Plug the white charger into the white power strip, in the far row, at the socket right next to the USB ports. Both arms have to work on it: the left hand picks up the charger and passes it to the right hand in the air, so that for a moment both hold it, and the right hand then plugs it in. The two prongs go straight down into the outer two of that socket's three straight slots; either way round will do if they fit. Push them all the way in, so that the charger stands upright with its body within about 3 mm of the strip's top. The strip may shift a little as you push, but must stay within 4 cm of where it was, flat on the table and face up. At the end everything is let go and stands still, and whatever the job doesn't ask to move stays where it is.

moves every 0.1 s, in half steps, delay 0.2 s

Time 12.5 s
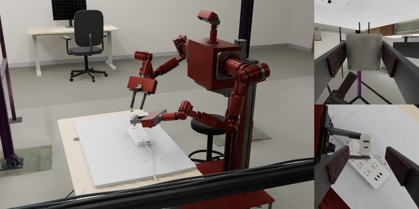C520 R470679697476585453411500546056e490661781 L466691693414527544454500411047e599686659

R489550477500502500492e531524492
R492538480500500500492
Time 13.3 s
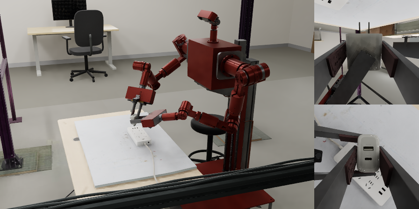C520 R468690692476585453412500547028e495665780 L466691693414527544454500411047e599686659

R498500499500500500473
R498500499500500500473
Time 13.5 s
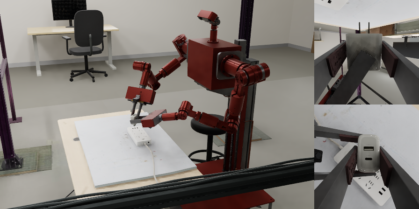C520 R468690692476585453411500547028e495665780 L466691693414527544454500411047e599686659

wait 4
L500498500499500502529
L500500500499500502529
L500500500500500500521
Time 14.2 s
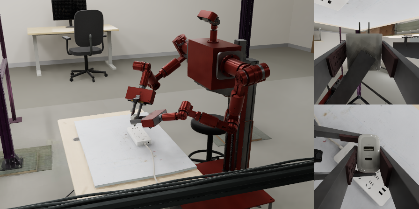C520 R467690692476585453411500546028e495665780 L466691693414526544454500411054e599686659

hold
hold
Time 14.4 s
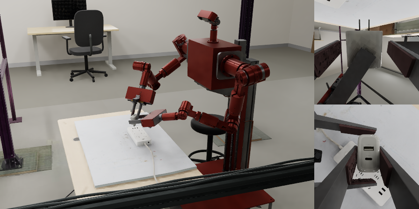C520 R467690692476585453411500547028e495665780 L466691694414526544454500411075e599686659

hold
hold
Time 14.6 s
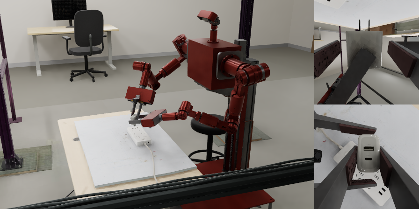C520 R467690692476585453411500547028e495665780 L467690693414526544455500411075e599686658

L519494490
L537488480
L553486472
L562486470
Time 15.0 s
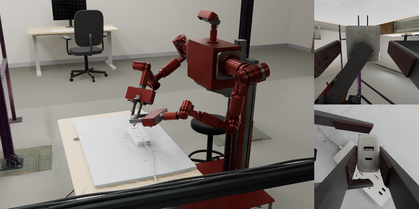C520 R467690692476585453411500547028e495665780 L471688690414525544455500411075e603687657

R505502508500488500490 L546492479
R508504518500478500490 L526496488
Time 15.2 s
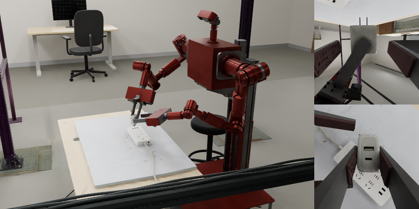C520 R467690692476585453411500547028e495665781 L476686688414525544455500411075e607687656

R509512529500460500490 L512500496
R510518538498442499490e488510551 L504500499
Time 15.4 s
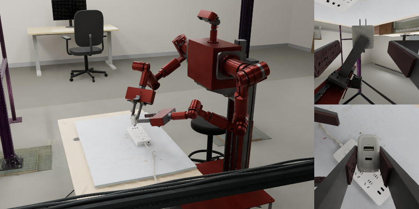C520 R468691694480585452408500539028e494666784 L479686687414526544454500411075e610688655

R506520536499440497490e487504542
R502522530501442498490
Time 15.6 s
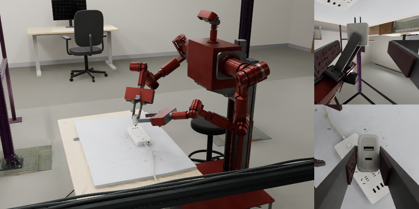C520 R470692697491585448401499516028e493666788 L479686686414525544454500411075e610688655

R500518523500448500490
R498516516498454499490
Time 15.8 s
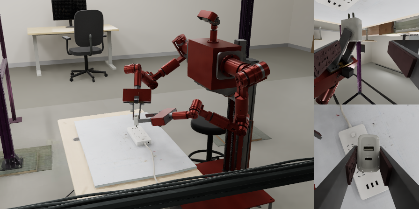C520 R470695700504585447400500493028e491666792 L480686686414525544455500411075e610688655

R496518516498470499490
R494520515500484500490
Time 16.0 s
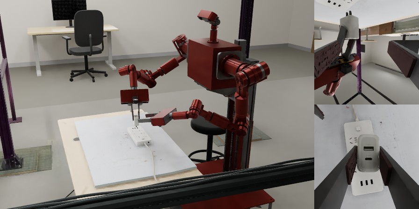C520 R470697703514584448404500473028e488664794 L480686686414525544455500411075e610688655

R496518511500492500490
R497514508e510510495
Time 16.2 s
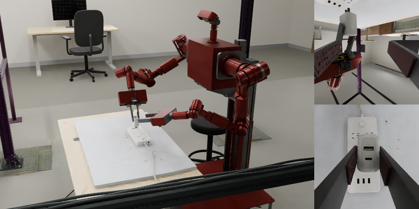C520 R469698704516584449405499468028e488664794 L480686686414525544455500411075e610688655

R499506504e509508493
hold
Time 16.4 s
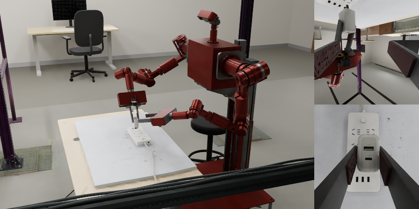C520 R468700705516585449405499468028e489665795 L480686686414525544454500411075e610688655

hold
hold
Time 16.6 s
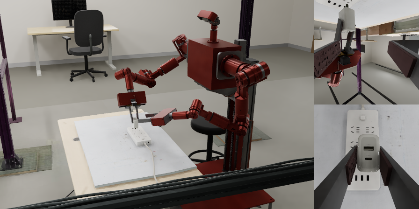C520 R468701706516585449405499468028e489665794 L480686686414525544454500411075e610688655

R499506504
R498512506
R498512506
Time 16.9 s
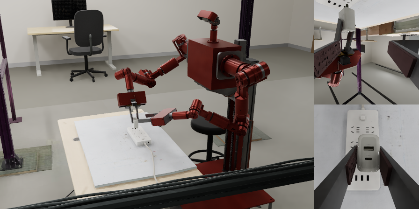C520 R469701706517585449405499468028e489665795 L480686686414525544454500411075e610688655

R498512506
R498508506
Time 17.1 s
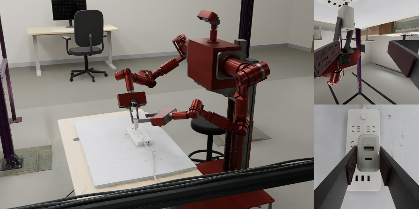C520 R469702706517584449405499467028e489666795 L480686686414525544454500411075e610688655

R499504502
hold
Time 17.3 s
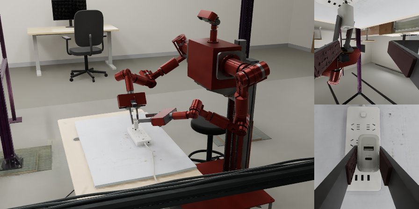C520 R468703707517584449405499468028e490666796 L480686686414525544454500411075e610688655

hold
hold
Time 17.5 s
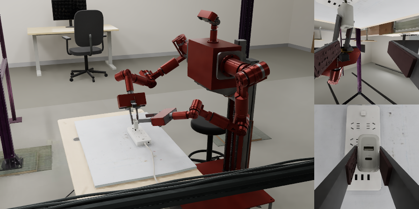C520 R468703707517584449405499468028e490666796 L480686686414525544454500411075e610688655

hold
R497502503
R495504507
R496506505
R497506501
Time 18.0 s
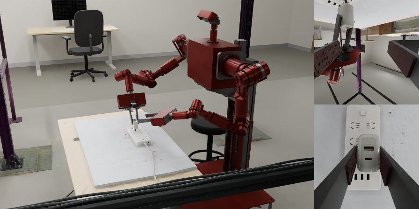C520 R468704707517584449405499467028e490666796 L480686686414525544454500411075e610688655

R499508502
R499508502
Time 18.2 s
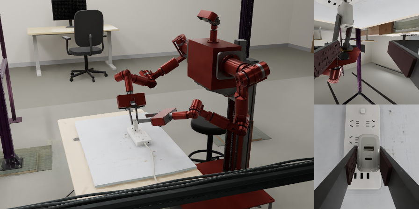C520 R468704707517584449405499467028e490666796 L480686686414525544454500411075e610688655

R500508500
R500508500
